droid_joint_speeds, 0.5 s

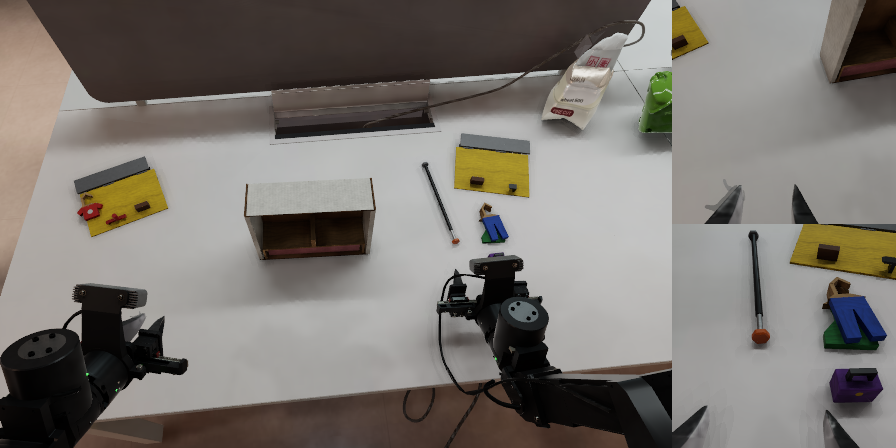R joints 6 114 37 54 6 4, 462 -265 33, 91 1 -40, 0 -100 -3, 59. L joints -6 69 46 -14 2 4, 363 247 171, 77 -17 -62, -21 -98 0, 25. Camera 164 0 748, 51 -3 -86, -6 -100 0

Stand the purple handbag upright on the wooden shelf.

[-0.32, 0.04, -0.06, 0.17, -0.30, -0.12, 0.38, 0.00, 0.00, 0.00, 0.00, 0.00, 0.00, 0.71]
